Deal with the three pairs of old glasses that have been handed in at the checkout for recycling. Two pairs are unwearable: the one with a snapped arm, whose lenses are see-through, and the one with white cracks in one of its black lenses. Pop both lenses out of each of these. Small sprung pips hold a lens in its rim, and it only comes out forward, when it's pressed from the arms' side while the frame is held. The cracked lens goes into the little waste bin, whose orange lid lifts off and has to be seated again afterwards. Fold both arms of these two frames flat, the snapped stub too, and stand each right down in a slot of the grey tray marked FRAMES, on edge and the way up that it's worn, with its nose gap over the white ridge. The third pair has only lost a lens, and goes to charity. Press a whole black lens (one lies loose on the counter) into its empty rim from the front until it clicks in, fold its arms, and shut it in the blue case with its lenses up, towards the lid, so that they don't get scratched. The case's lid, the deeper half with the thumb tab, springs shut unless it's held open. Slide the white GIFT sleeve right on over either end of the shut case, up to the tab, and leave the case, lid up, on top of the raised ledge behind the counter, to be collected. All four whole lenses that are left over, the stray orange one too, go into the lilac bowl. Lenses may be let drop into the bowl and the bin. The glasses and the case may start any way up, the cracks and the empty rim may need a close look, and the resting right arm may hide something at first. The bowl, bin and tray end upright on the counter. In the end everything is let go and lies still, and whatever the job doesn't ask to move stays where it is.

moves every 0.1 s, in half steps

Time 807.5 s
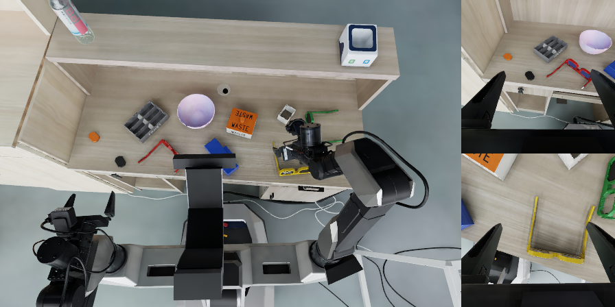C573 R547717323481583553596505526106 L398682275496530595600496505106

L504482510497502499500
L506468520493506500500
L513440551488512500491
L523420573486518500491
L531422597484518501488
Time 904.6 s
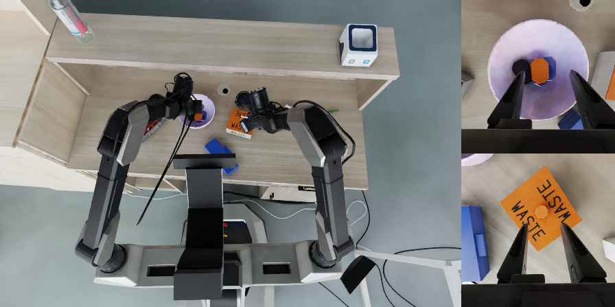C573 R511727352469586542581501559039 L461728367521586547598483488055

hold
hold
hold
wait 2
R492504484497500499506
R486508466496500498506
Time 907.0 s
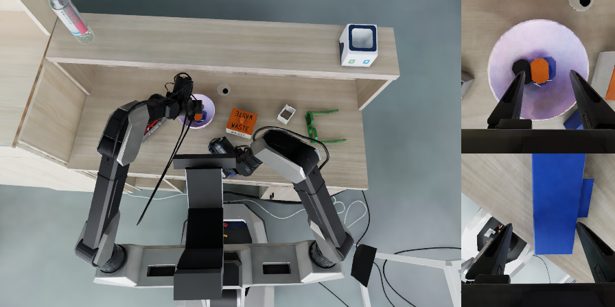C573 R492741312478593528579501561080 L461728367521586547598483488055

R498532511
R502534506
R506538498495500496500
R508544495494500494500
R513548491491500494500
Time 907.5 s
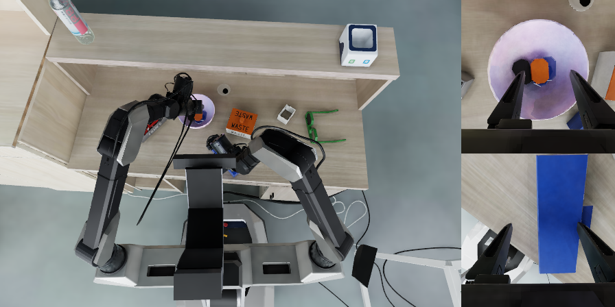C573 R489741317475591532579501561080 L461728367521586547598483488055

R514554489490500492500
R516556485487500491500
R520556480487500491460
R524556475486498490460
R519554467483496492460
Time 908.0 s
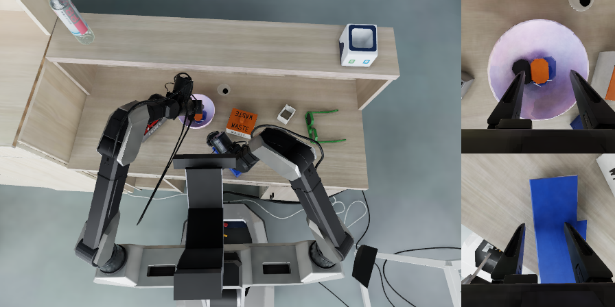C573 R489741320476590536581498558041 L461728367521586547598483488055

R517558456480494491460
R500500500500500500500
R500500500500500500518
R503522486493498497529
R504522488495498496517
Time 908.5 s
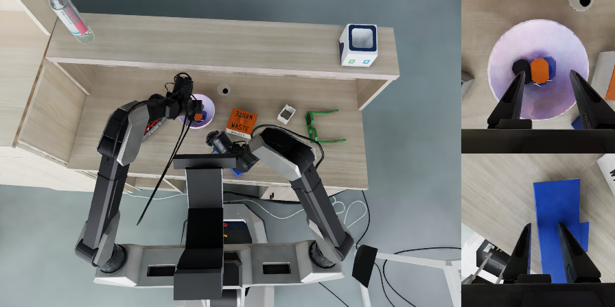C573 R488741320476590536581499558033 L461728367521586547598483488055

R504510495
R503506498
R503506498
R503498498
R503488498
R514482489496498498508
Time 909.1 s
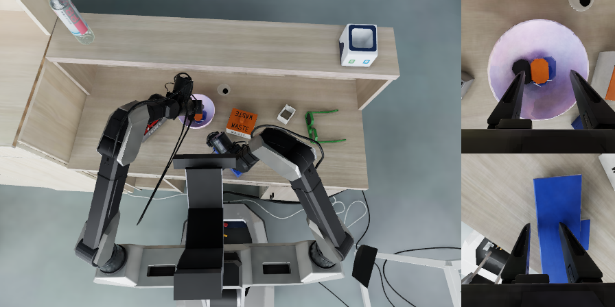C573 R489741319477591534581499559036 L461728367521586547598483488055

R527478483494496499508
R540482477494494499521
R549488473493494497518
R554492473493494497524
R550490475494494499516
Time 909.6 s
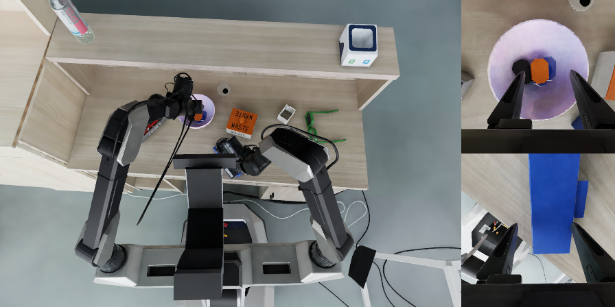C573 R500740311478594526577500564070 L461728367521586547598483488055

R537490484497496499514
R523492492500498500507
R510492501
R505494504
R500494507
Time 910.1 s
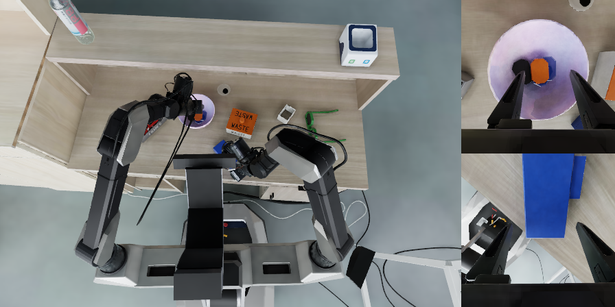C573 R504739308478595524575501566080 L461728367521586547598483488055

R499496506
R499496506
R499496506
R500496504
R499496503
hold
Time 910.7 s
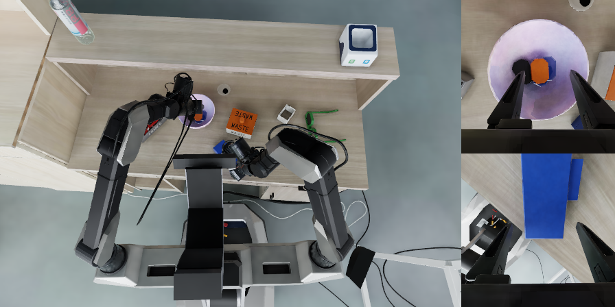C573 R504739309478594525575501566080 L461728367521586547598483488055

hold
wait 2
R494512506
R490526514500502500500
R488534515
R494536509
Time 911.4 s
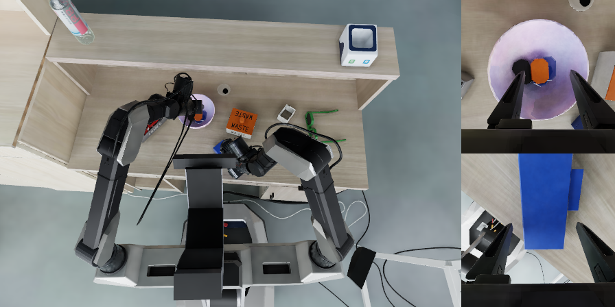C573 R502742311477594526576501565080 L461728367521586547598483488055

R494530506
R494524506
R496522505
R496520505
R498520504
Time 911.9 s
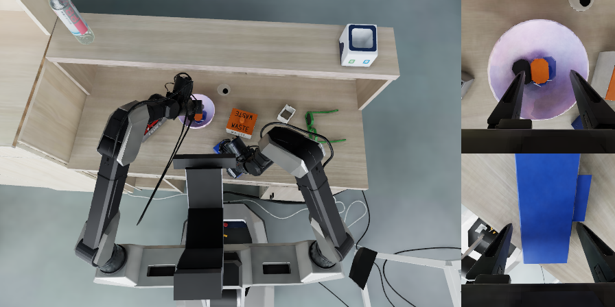C573 R501746313477594526576501565080 L461728367521586547598483488055

R498520504
R499516503
R500510500500502500460
R500506500500500500460
R500504500500500500460
